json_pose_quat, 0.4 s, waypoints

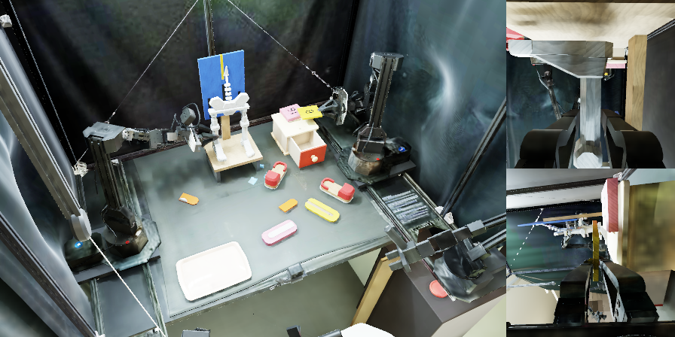R 238 -383 151, 18 98 0, -8 1 -100, 7. L 240 67 175, -3 -97 -23, 100 -3 -1, 18. Camera -826 349 1153, 63 -26 -73, -38 -92 0
{"right": {"position": [0.238, -0.383, 0.151], "rotation": [0.706, -0.701, 0.090, -0.037], "gripper": 0.007}, "left": {"position": [0.240, 0.067, 0.175], "rotation": [0.429, 0.560, 0.550, -0.447], "gripper": 0.018}}

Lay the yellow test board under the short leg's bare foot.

{"right": {"position": [0.275, -0.344, 0.174], "rotation": [0.698, -0.695, 0.167, -0.041], "gripper": 0.000}, "left": {"position": [0.240, 0.067, 0.199], "rotation": [0.437, 0.557, 0.544, -0.450], "gripper": 0.000}}
